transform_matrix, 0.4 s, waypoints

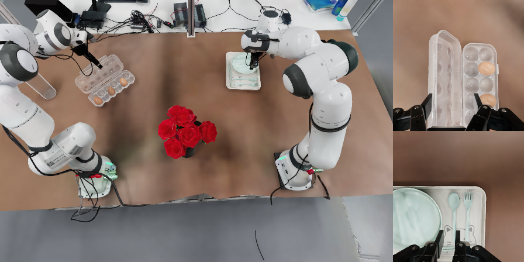R 567 -355 137, 0 0 -100, -100 9 0, 23. L 590 558 156, 0 -32 -95, -71 -66 23, 66. Camera -301 24 1160, 40 -3 -91, -4 -100 1
right matrix: -0.093 -0.996 -0.003 0.567 -0.996 0.093 -0.002 -0.355 0.002 0.003 -1.000 0.137; gripper: 0.023
left matrix: 0.702 -0.712 -0.003 0.590 -0.675 -0.664 -0.320 0.558 0.226 0.226 -0.947 0.156; gripper: 0.066

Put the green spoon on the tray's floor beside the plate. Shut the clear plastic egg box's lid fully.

right matrix: -0.091 -0.996 -0.003 0.567 -0.996 0.091 -0.002 -0.355 0.002 0.003 -1.000 0.136
left matrix: 0.690 -0.705 0.164 0.533 -0.722 -0.686 0.089 0.530 0.050 -0.179 -0.982 0.167
